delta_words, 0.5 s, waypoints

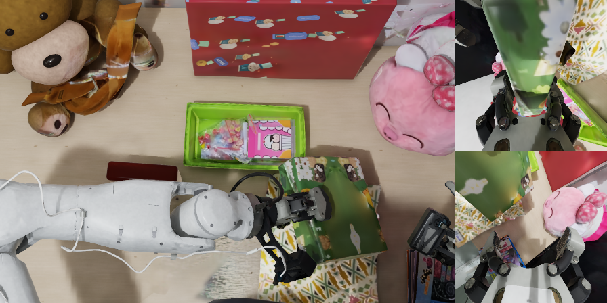R 362 973 144, -39 71 58, 45 -41 80, 120. L 157 1014 155, 80 58 14, -56 81 -18, 61. Camera 1230, 0 97 25, 100 0 0

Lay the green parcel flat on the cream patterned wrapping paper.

R right 0 tipaway 0 open 1 L right 13 down 59 near 38 tipaway 4 cw 14 tipright 5 close 11
